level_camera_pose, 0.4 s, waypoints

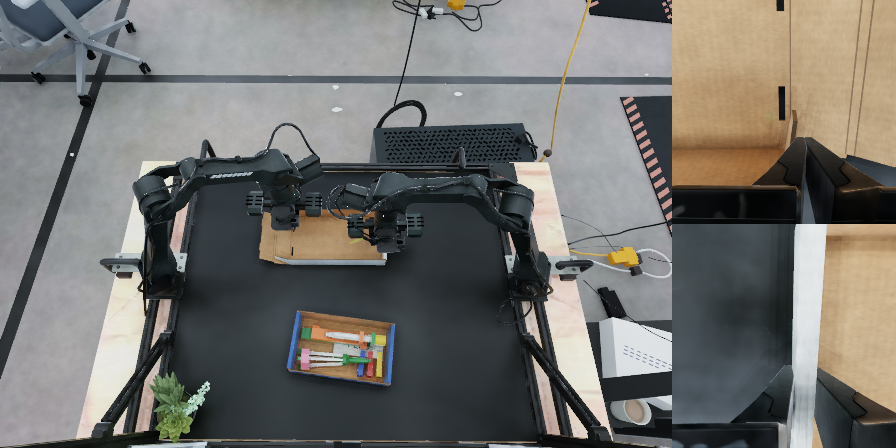R 127 995 426, 7 100 -1, -100 7 1, 9. L -132 975 477, -1 100 0, -100 -1 2, 0. Camera 1025, 0 91 42, 100 0 0
R532749356507600499400507501009 L467744369499600500400499502000

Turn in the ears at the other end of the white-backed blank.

R532749356506600499400506501000 L465739366499600499400499502000
